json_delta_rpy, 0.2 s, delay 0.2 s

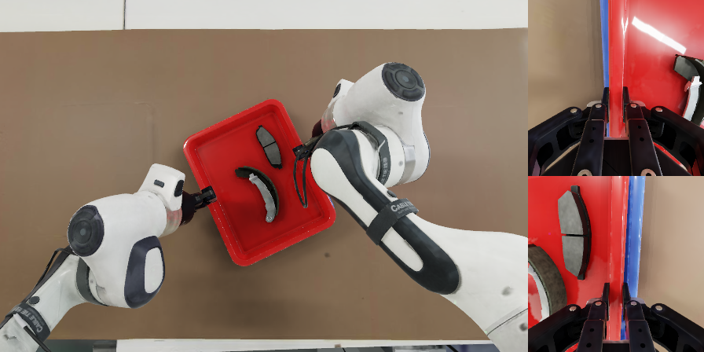R 576 -93 82, -14 31 -94, 42 -84 -34, 16. L 473 134 72, 16 -35 -92, 40 -84 38, 16. Camera 441 -4 865, 11 1 -99, -1 -100 -1

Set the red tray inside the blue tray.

{"right": {"position": {"x": -0.5, "y": 0.2, "z": -0.4}, "grip": 0.00}, "left": {"position": {"x": -0.1, "y": 0.1, "z": -0.4}, "grip": 0.00}}
